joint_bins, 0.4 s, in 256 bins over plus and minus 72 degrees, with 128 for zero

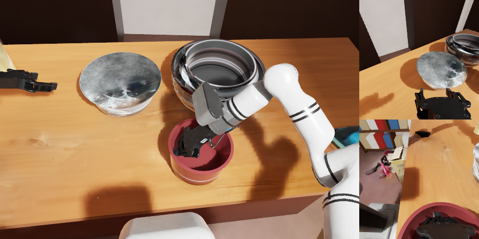R joints 62 81 -96 -70 -83 -94 130, 362 -32 94, -6 60 -80, 100 7 -3, 3. L joints -45 -68 50 71 110 103 -153, 497 312 226, 65 -41 -64, -53 -85 0, 62. Camera 17 18 686, 61 -8 -79, -5 -100 6

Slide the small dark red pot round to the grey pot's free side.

145 140 122 133 121 138 142 14 128 128 128 128 128 128 128 255
